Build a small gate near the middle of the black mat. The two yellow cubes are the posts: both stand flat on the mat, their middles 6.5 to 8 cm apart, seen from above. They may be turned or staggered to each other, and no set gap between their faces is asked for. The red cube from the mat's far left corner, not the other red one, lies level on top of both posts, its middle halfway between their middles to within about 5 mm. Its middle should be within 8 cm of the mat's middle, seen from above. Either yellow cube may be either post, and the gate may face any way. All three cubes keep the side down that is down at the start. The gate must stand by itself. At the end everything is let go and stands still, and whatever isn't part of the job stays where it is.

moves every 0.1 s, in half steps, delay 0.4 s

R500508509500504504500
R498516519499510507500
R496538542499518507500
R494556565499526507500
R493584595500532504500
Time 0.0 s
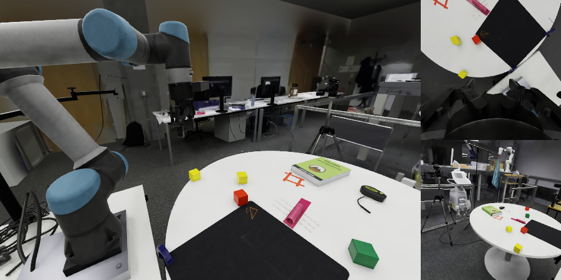C521 R478544377503600500476501403085

R490608621500534504500
R488628639499536503500
R487642651499538503500
R485650656501538502500
R483656657501538502500
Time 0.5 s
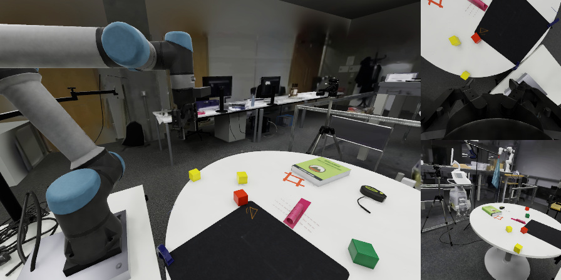C521 R478550385501600500466500406085

R482660655500538500500
R481662654498538501500
R481666649498538501500
R482670645499538503500
R483666629499538503500
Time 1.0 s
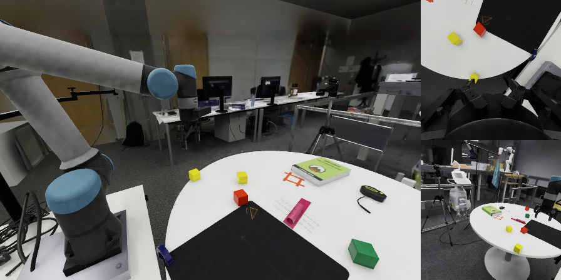C521 R478570407500600500449500414085

R484662613499538503500
R485644588498538501500
R488628566500538500500
R492602542500534500500
R493580526500530500500
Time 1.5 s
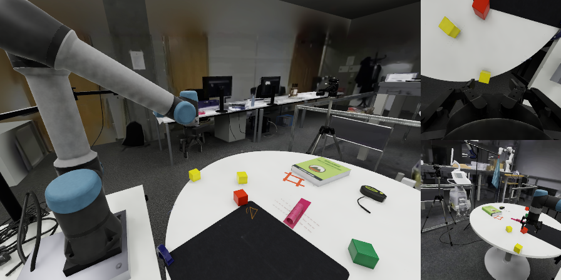C521 R476591427500600500434500425085

R495554512498520501500
R494536505498512501500
R494522501499506503500
R495514498
R495510498
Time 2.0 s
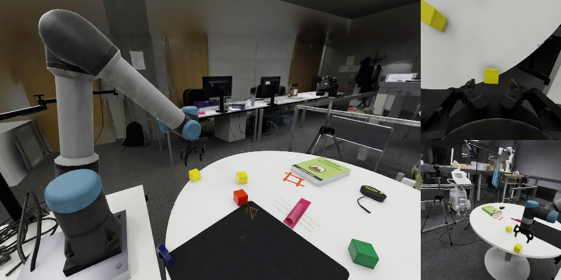C521 R475611439501600500420501440085

R494508496
R496506495
R496504497
hold
hold
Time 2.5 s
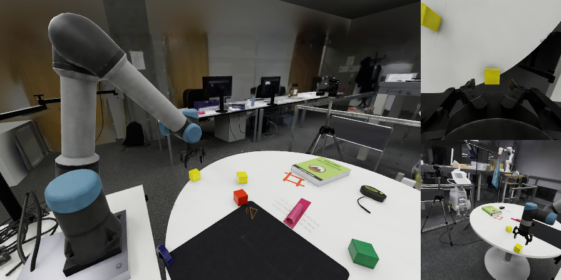C521 R475614440500600500418500443085

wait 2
R499508503
R497518504
R495546504
R494572505
R494586505
R495592504
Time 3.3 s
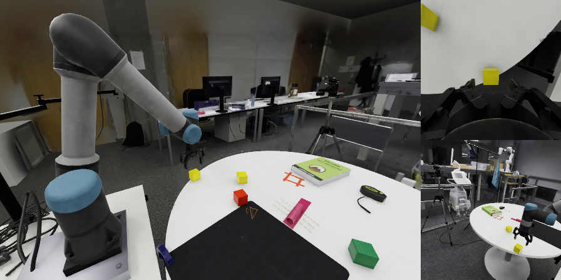C521 R474615439499600500418499443085

R497580504
R497564504
R497542504
R497526504
R498514501
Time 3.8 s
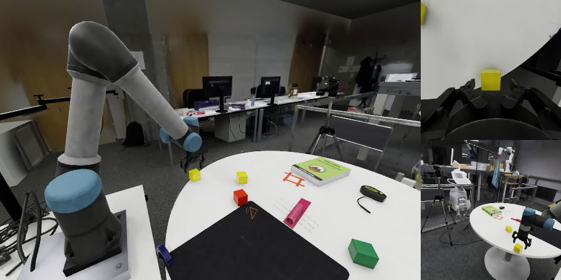C521 R474625440499600500418499443085

R498506501
hold
hold
hold
hold
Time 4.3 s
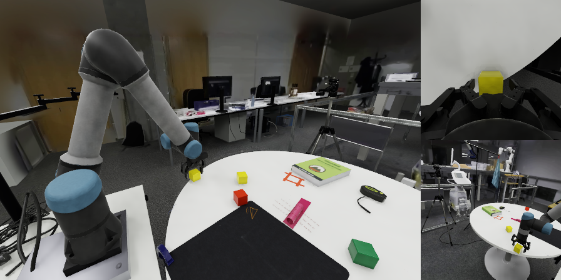C521 R473631440499600500418499443085

R501500502499500498460
R501500502499500498460
R500500500500500500460
hold
R500498500500500500460
R500498500500500500460
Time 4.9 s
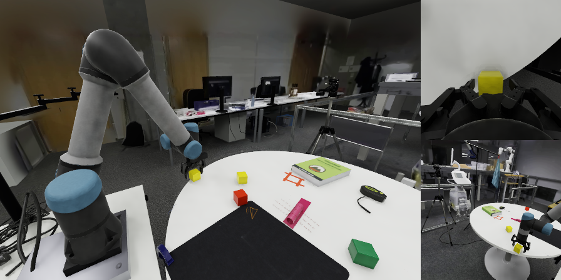C521 R473631440500600500418500443085

R502482499500500500460
R501468497500500500460
R505436488500502500460
R511406481
R529384446502506499490
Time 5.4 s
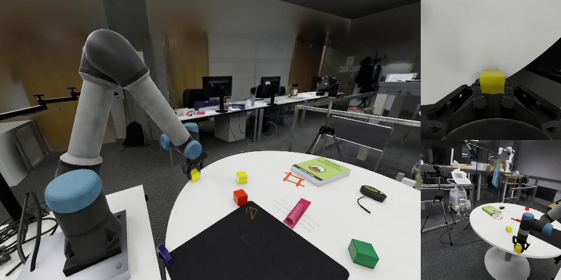C521 R473631440500600500418500443048

R546370411502510499490
R566390370502512499490
R577414338502514499490
R586444316500514500490
R589466303500514500490
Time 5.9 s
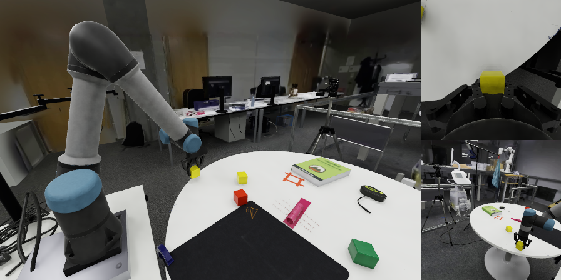C521 R473624438499600499418499443048

R591482298500514500490
R592490295500514500490
R592494293500512500490
R592494293499512498490
R592496291499512498490
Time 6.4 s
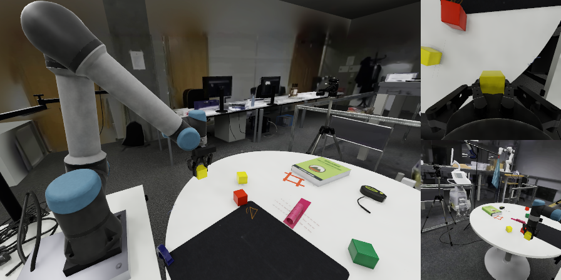C521 R486611414499600500414499449048

R593496290501514497490
R593496290501514497490
R593496290502514499490
R593496290500514500490
R596496291500514500490
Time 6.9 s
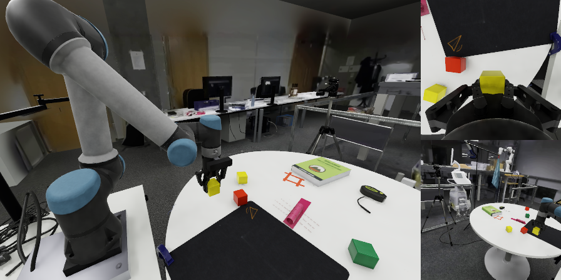C521 R500610384499600500411499455048

R594502292500514500490
R594506292500514500490
R588524306500514500490
R580540321500514500490
R564560358500512500490
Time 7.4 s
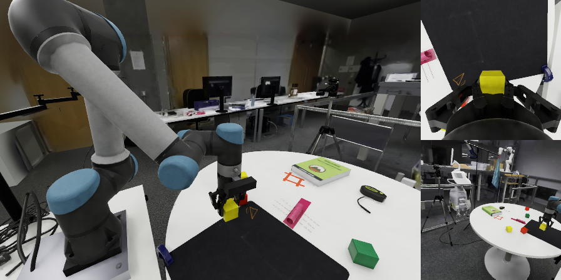C521 R514610353500600500408500462048

R549574390500512500490
R533570426499512498490
R520562455499510498490
R512542474499508498490
R506526486
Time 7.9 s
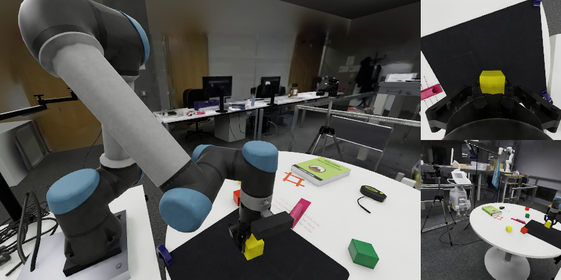C521 R526613327499600500405499468048

R503514492
R501506493
R500504496
R500502496
hold
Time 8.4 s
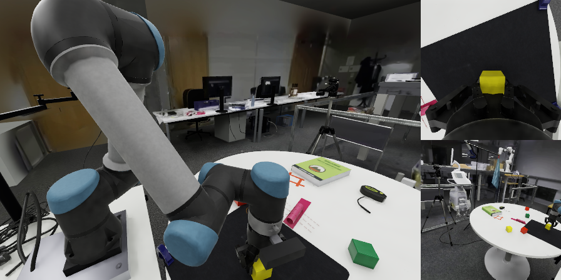C521 R530622319500600500404500472048

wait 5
R502510504
R504520505
R504530505
R503538505
R503536505
R500532504
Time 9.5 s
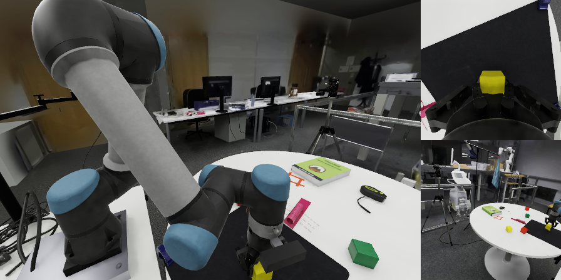C521 R530623318500600500404500473048

R500524504
R500516504
R500510504
R500506504
R499504503501498502526
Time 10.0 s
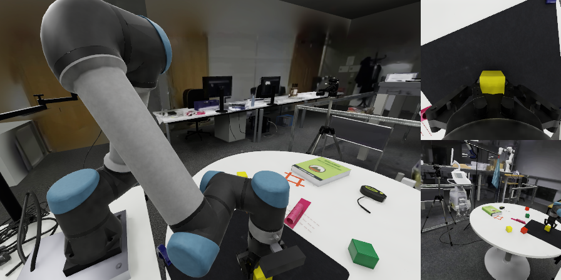C521 R531628318500600500404500473048

R499502503500498500526
R499502503500500500526
R501500502500500500526
R500500500500500500520
R500500500500500500506
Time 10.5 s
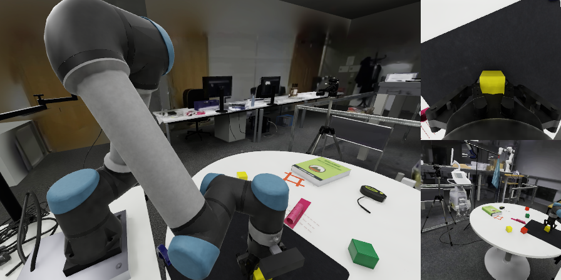C521 R531630319500600500404500473048

hold
hold
R500488500500500500512
R500476500500500500512
R501446506500500500512
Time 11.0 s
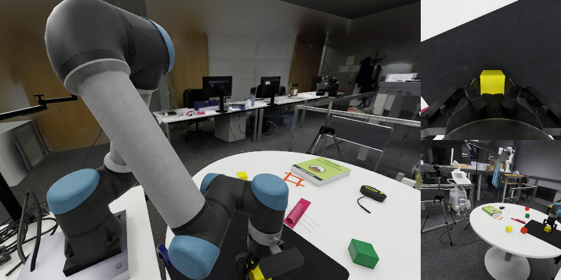C521 R531630319500600500404500473074

R504418513500500500511
R507390546
R510372575499502498500
R511386619499504498500
R515404653499506498500
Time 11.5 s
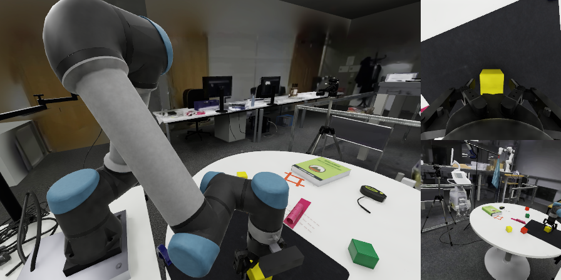C521 R530628319499600500404499473085

R514434680499508498500
R516456697499508498500
R518474705499508498500
R518482709499508498500
R517488712499508498500
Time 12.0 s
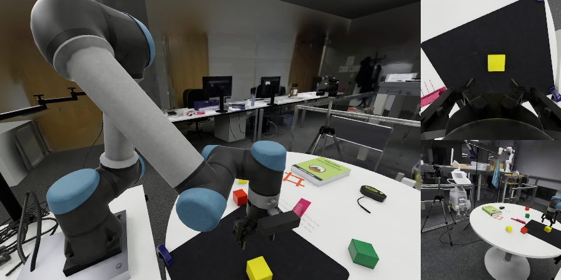C521 R531613332499600500403499474085

R517492712500510500500
R515496713500510500500
R515496713500510500500
R516498715502508499500
R516498715502508499500
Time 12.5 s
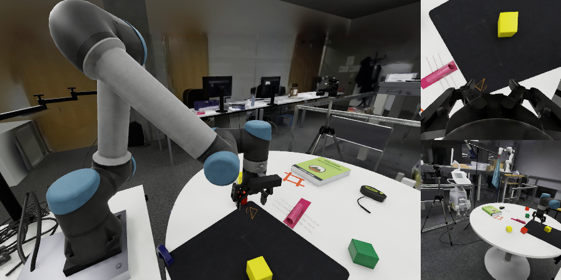C521 R534609363499600500402499478085

R515500713502508499500
R515500713500508500500
R514508698500508500500
R512514683500510500500
R510526653500510500500
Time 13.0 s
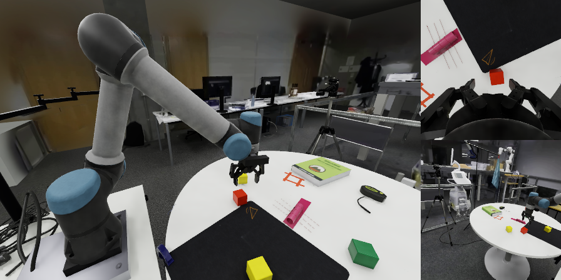C521 R536609391499600500402499482085

R508538625500510500500
R507540588500508500500
R504540558500506500500
R503530534
R504518518
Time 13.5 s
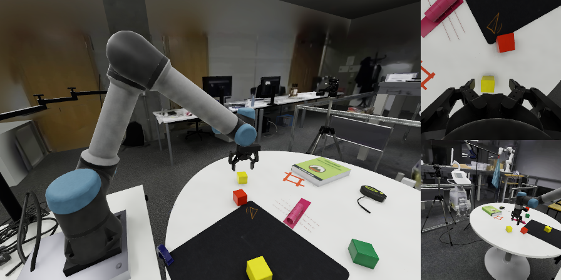C521 R538611423499600500401499487085

R503510510
R504504505
R504500503
hold
hold
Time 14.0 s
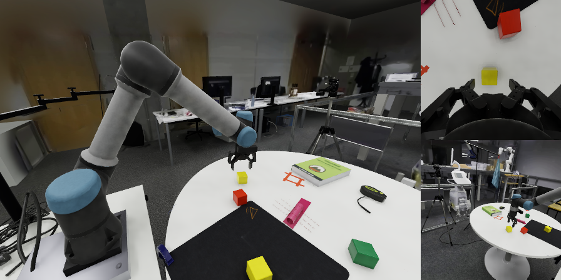C521 R538616431499600500400499490085

hold
hold
hold
hold
hold
R503510501
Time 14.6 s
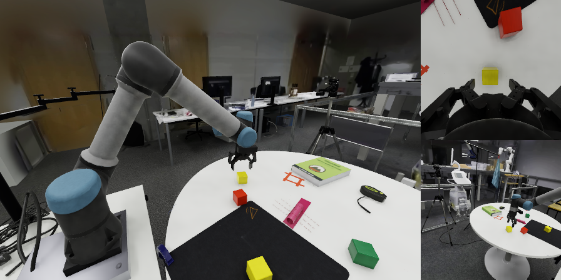C521 R539616432499600500400499490085

R505518502
R508542503
R510564502500502500500
R510576502
R507584501
R504572500
R499560498
R498540496
R496526497
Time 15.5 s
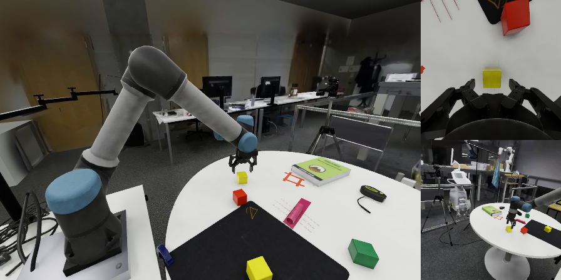C521 R540621432500600500400500491085

R496516497
R496510497
R496506497
R496504497
R496504497
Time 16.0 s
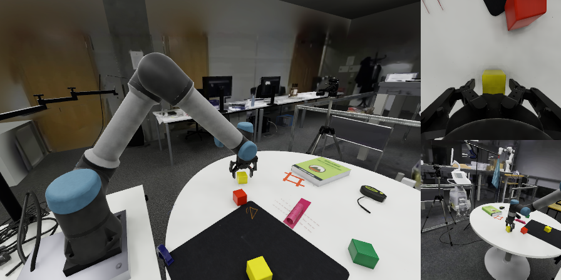C521 R541630433500600500400500491085

R498502496
hold
hold
hold
hold
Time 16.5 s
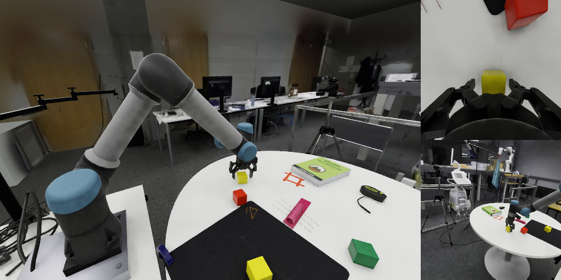C521 R540631433500600500400500491085

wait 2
R501500502500500500460
R501500502500500500460
R501498502500500500460
hold
R501498502500500500460
R501498502500500500460
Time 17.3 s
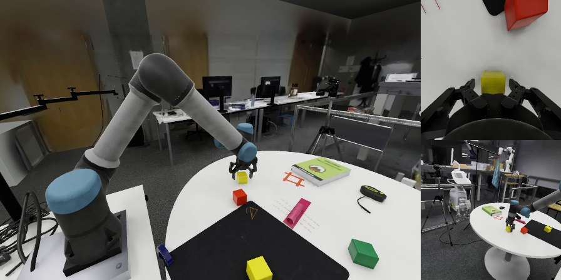C521 R540631432499600500400499491085

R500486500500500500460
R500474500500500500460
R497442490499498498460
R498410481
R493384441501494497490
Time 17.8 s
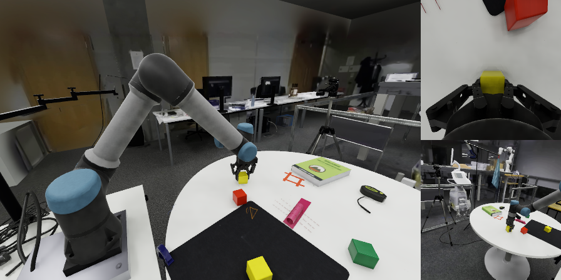C521 R540631432499600500400499491046

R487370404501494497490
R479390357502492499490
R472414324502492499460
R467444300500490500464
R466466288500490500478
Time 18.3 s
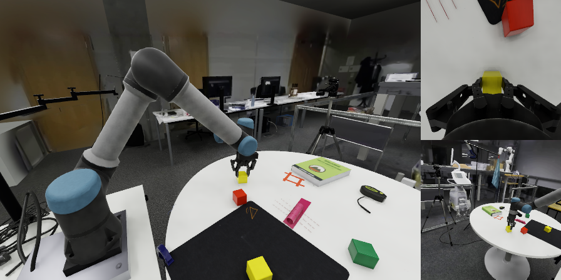C521 R540623430499600499400499490045

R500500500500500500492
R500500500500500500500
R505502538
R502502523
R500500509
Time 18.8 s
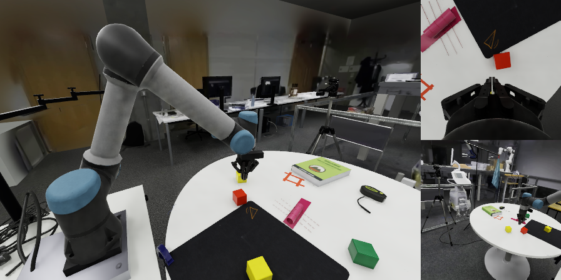C521 R536611405499600500401499486003

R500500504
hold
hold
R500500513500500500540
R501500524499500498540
